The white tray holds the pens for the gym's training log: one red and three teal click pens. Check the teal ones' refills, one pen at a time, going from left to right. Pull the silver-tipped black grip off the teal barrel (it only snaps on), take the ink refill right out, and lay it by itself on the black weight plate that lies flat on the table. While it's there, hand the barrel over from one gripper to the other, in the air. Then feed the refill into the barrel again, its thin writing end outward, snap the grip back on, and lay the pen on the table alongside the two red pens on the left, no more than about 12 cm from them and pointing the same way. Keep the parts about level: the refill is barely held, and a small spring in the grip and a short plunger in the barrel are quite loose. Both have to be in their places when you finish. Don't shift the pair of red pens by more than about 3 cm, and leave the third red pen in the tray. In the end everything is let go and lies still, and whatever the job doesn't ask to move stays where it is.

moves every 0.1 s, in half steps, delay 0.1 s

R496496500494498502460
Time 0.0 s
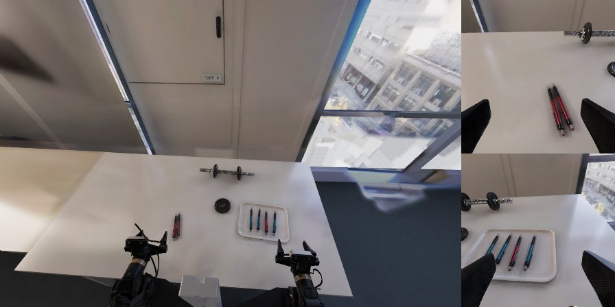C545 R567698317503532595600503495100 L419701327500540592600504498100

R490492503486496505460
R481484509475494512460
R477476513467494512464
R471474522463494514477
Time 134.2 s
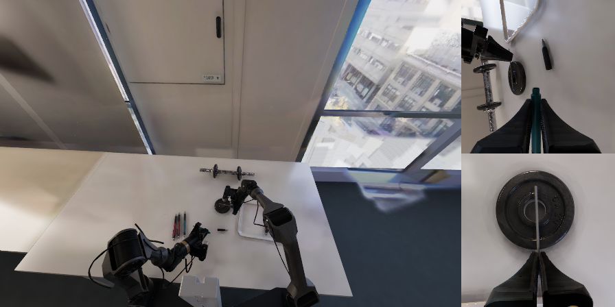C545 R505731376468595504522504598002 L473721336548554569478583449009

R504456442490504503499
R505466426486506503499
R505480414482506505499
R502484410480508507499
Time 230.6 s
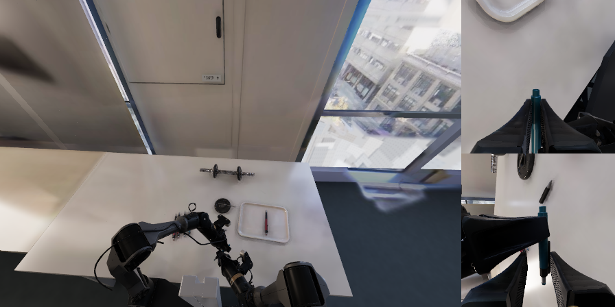C545 R492715309452548574534587466026 L498718316547586481560453435009

R526484492505478480500 L481502513513518509492
R522488507506468470500 L467506518517526513492
R519492515506464466500 L457510521519530517492
R515492519506460466500 L451510523521534517492
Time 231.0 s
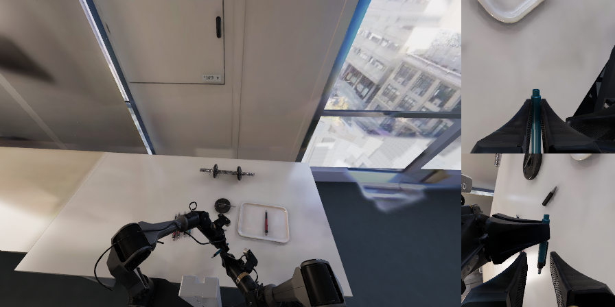C545 R496712310449551569548583474026 L495719318540590483555462426009

R513492523506460466500 L450510527523534517492
R512492525506458466500 L448510527525534516492
R510494527506458466500 L448508529527534514492
R506492530504458466500 L448506529527534514492
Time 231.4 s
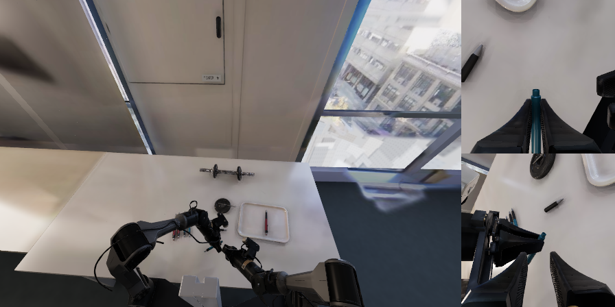C545 R499710315446558561565575486026 L488721322531594487544474414009

R500488532504458468500 L448508527529532514492
R496484536506456470500 L450510527529532512492
R497486540506456470500 L454510531531532510492
R497488544506456472500 L458508531533532508492
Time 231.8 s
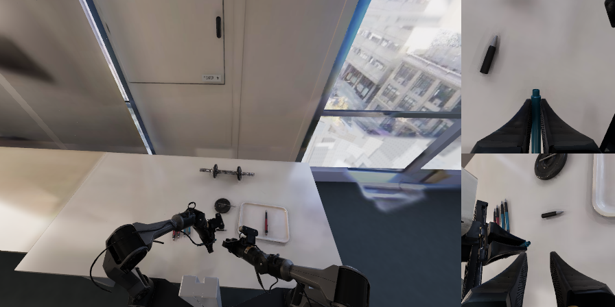C545 R501709322446567551579562503026 L480723325523597495528489405009

R497492548506454472500 L462508530535532508492
R497502552506454472500 L466508530534532506492
R495504554504454474500 L470506530536532506492
R494506559503456478500 L472504528536532504492
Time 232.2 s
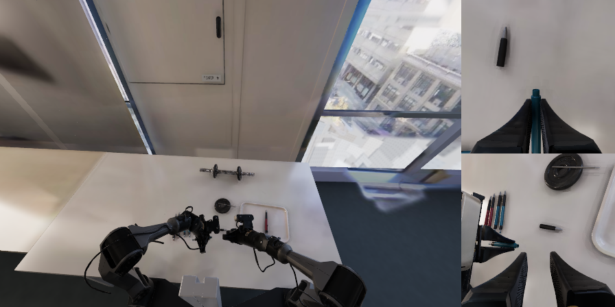C545 R502708332446574540584546528026 L474725330520597509509508401009

R496506560505454478500 L476502528536532502492
R498508560505452478500 L478502525536532500492
R500510562505452478500 L480500525538530498492
R500512562505454480500 L482498525538528496492
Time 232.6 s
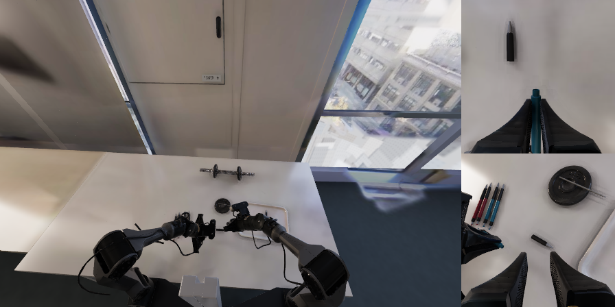C545 R503709343447580529579535550026 L470726333523594524492526404009

R502514562505454480500 L485494523538526496492
R502514562505454480500 L489492521540524493492
R504514562505454480500 L493490516540520491492
R504514562505454478500 L495486514541516489492
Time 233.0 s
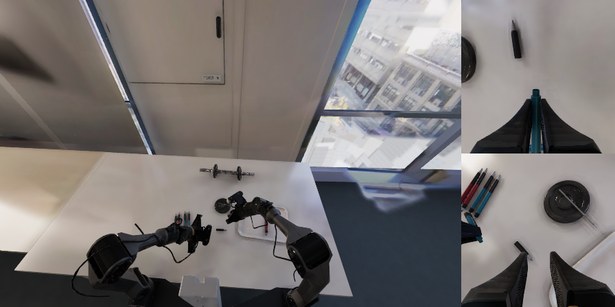C545 R504711355450584520567523570026 L467726336530587539479545413009

R506516562505454478500 L499484512541514487492
R506516560505454480500 L506482508541516485492
R508518558505456480500 L510480503541514485492
R508520556505456480500 L512478501541512485492
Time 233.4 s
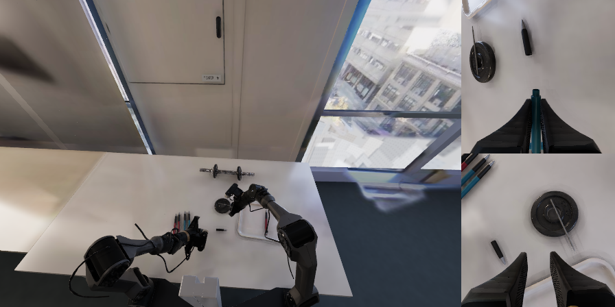C545 R505713366456589512550512586026 L467725338538575554476564427009

R505520550503458480500 L512480501539510488492
R504516532501470486500 L508486501527506490492
R503516522499472486500 L510488499523504491492
R503518518499474486500 L512492497519504491492
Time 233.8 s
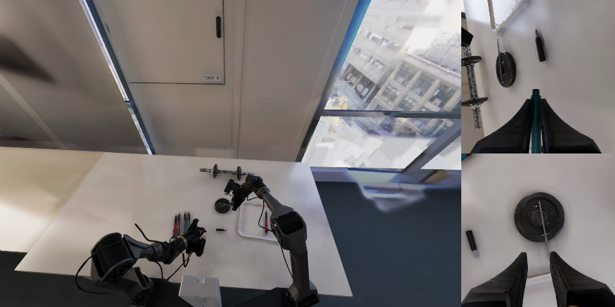C545 R506716373462592508534505594026 L468722338545563564476577440009

R501516518501474488500 L510492495520504493492
R499514508499480492500 L506494498514502493492
R496514502498488496500 L508496496508502496492
R496516496496494498500 L510498495
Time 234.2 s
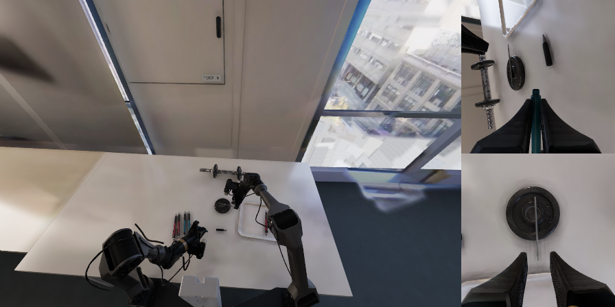C545 R507719377467594506522501598026 L470721338548555568478583449009

R494518496 L512500493
R494520496 L514500493
R494522494 L516500495
R494518494 L512500497
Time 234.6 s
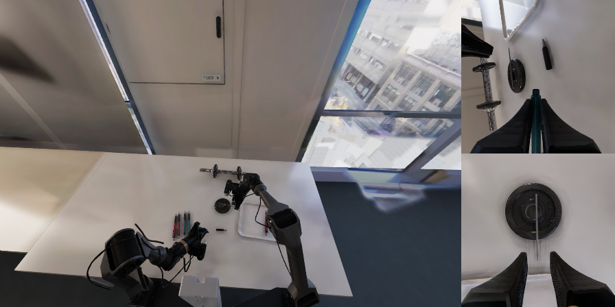C545 R507721377468595505521502598026 L472721337548555568477583449009

R494514494 L508500499
R494510494 L506500500
R492508495 L506500500
R492508495 L504500500
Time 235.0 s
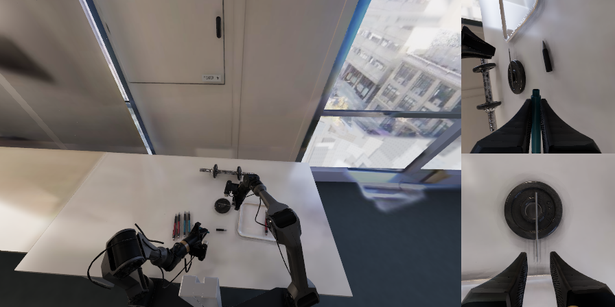C545 R508721377468595505520502598026 L472721337548555568478583449009

R492508495 L504500500
R492506495 L504498502
R494502494 L504498502
R494498496 L504496502
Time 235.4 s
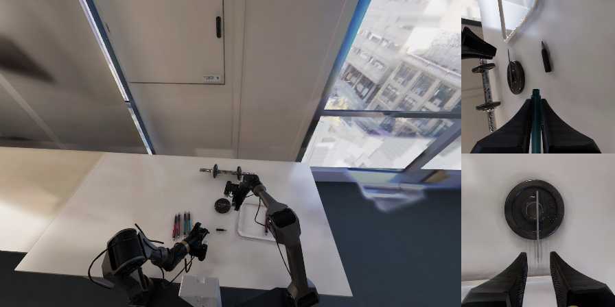C545 R507723376468595504520503598026 L472722337548555568477583449009

R496498498
hold
hold
hold
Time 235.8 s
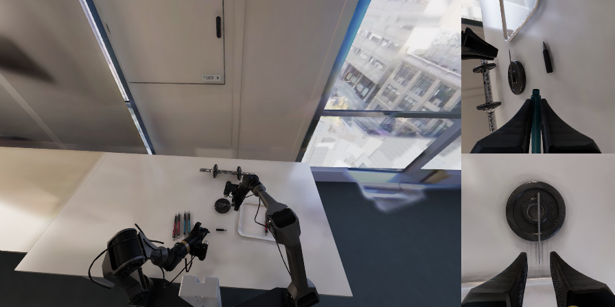C545 R507723376468595504520503598026 L472721337548555568478583449009

hold
R496518502
R492538504500504500500
R492550504
R494556504
R498544502
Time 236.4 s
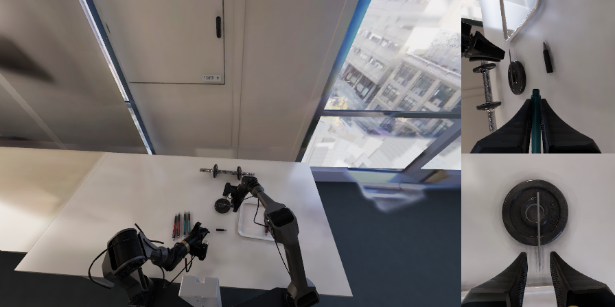C545 R505729376468595503522504598026 L473721337548555568478583449009

R500532502
R502518502
R502512500
R502508500502500500481
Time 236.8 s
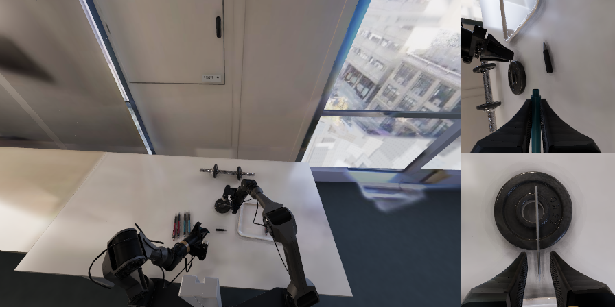C545 R505733377468595503523504597026 L473721337548555568478583449009

R502508500502500500481
R502506500502500500492
R502504500
hold
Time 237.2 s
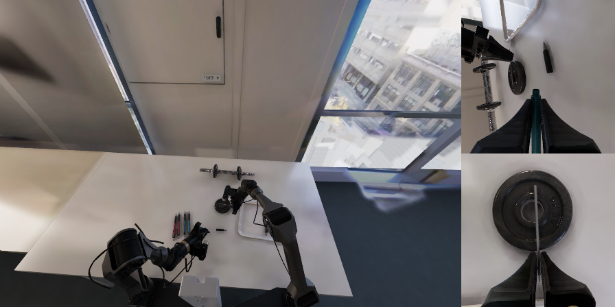C545 R505733377468595504523504597004 L473721337548555568478583449009

hold
hold
R500500500502500500496
hold
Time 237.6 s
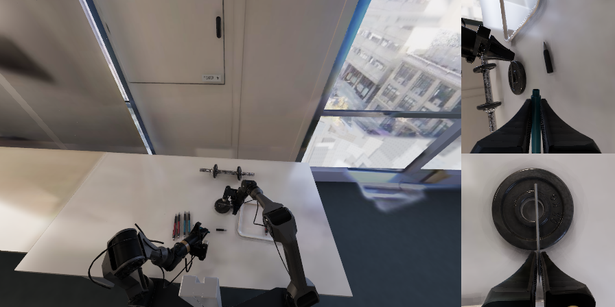C545 R506734377468595504523504597001 L473721337548554568478583449009

hold
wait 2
R500490498
R500484498
R500468500
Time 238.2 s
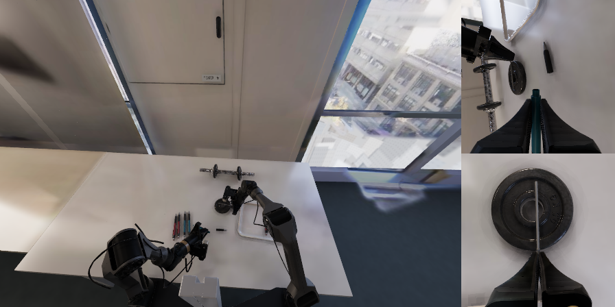C545 R505734377468595505523503597001 L473721337548554568478583449009

R502452500
R504452472494502500500
R507456445488504503500
R510468431486506503500
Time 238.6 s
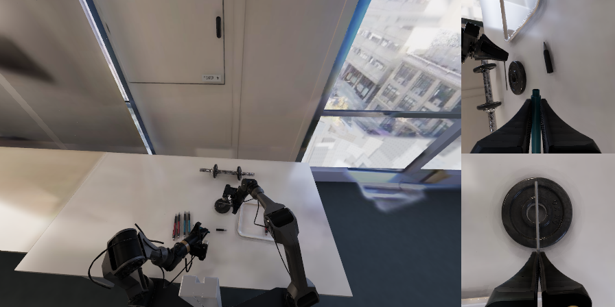C545 R506727373467594504523504597001 L473721337548554568478583449009

R507480417482506503500
R505486414480506503500
R504486410480508505500
R502488436486506505500
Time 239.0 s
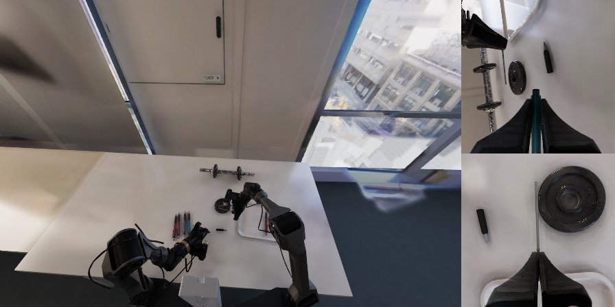C545 R507725359466594496526514595001 L473721337548554568478583449009

R502488436486506505500
R504490430486508505500
R505490418482508505500
R500492442488508505500
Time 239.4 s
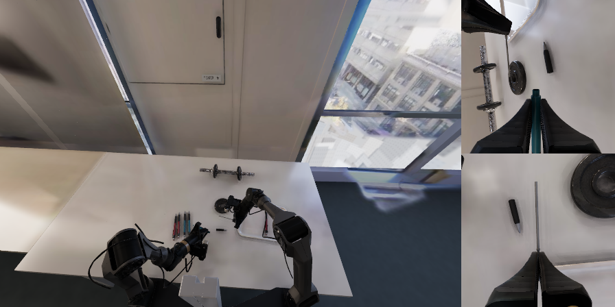C545 R508723347464592489529523593001 L473721337548555568478583449009

R500490442488508505500
R500490434486508507500
R501490420484508507500
R500492440488506505500
